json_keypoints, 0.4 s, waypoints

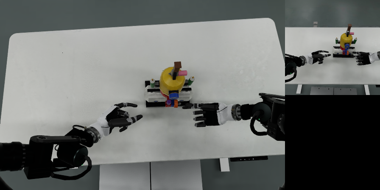R 386 -124 99, 39 92 6, 9 3 -100, 48, tips -42 118 190, -43 182 204, -49 122 152, -69 128 142, -89 134 133. L 361 45 139, 37 -93 4, 71 25 -66, 59, tips 37 84 198, 40 174 210, 44 111 155, 66 115 148, 87 119 142. Camera 158 27 959, 30 0 -95, 0 -100 0
{"right": {"points": [338.9, -234.5, 91.2, 383.1, -125.5, 132.7, 389.0, -123.3, 65.3], "thumb": [-42.2, 117.8, 189.8], "index": [-42.7, 181.8, 204.5], "middle": [-49.3, 121.8, 151.5], "ring": [-68.9, 128.0, 141.7], "little": [-88.7, 134.4, 132.8]}, "left": {"points": [316.6, 156.4, 134.4, 388.8, 54.9, 113.0, 332.6, 34.9, 165.5], "thumb": [37.0, 83.8, 198.1], "index": [39.9, 174.2, 210.0], "middle": [43.8, 111.4, 154.9], "ring": [65.5, 115.3, 148.4], "little": [87.0, 118.6, 142.2]}}

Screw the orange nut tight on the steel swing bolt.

{"right": {"points": [335.0, -241.6, 89.1, 372.8, -133.1, 139.5, 388.0, -129.9, 68.1], "thumb": [-42.1, 118.7, 189.6], "middle": [-49.2, 121.8, 151.4], "ring": [-68.9, 128.0, 141.6], "little": [-88.7, 134.4, 132.7]}, "left": {"points": [316.8, 156.2, 135.0, 389.8, 54.8, 112.5, 331.0, 34.2, 167.2], "thumb": [37.0, 84.0, 198.2], "index": [39.9, 174.1, 210.1]}}
